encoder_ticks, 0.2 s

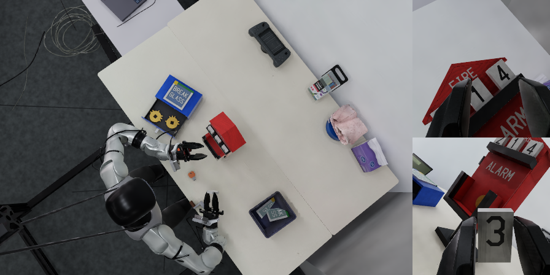R joints -40 -71 85 16 -20 -70 -68, 233 -127 143, 56 77 31, 53 -61 59, 26. L joints -40 53 -49 -32 -3 3 34, 299 16 272, 67 -58 46, -22 -75 -63, 36. Camera 229 -99 1504, 9 12 -99, 80 -60 0
1592,1242,3012,2230,1820,1249,1278,26,1598,2649,1494,1685,2019,2080,2432,36

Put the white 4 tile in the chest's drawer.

1592,1242,3012,2230,1820,1249,1278,13,1598,2536,1487,1637,1987,2229,2498,36
